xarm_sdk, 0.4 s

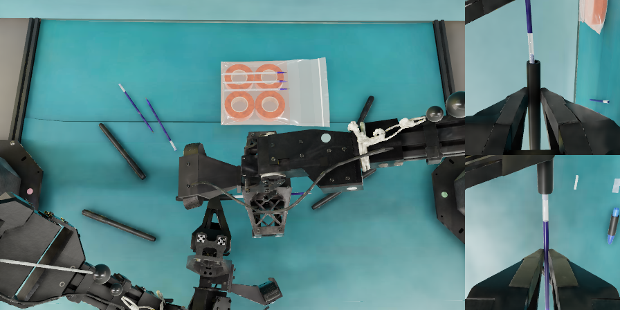R -19 -41 115, 1 -1 -100, 100 5 1, 2. L -29 34 103, 99 -12 1, 1 4 -100, 8. Camera -167 7 801, 30 0 -95, 1 -100 0
right.set_servo_cartesian([-18.7, -40.8, 114.8, 179.7, 0.4, 92.9])
right.set_gripper_position(30)
left.set_servo_cartesian([-29.4, 33.7, 102.9, -89.4, 2.1, -96.8])
left.set_gripper_position(116)

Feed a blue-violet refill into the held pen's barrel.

right.set_servo_cartesian([-18.8, -35.4, 114.8, 179.6, -0.9, 92.5])
right.set_gripper_position(0)
left.set_servo_cartesian([-29.4, 33.4, 102.9, -89.4, 2.0, -96.9])
left.set_gripper_position(0)
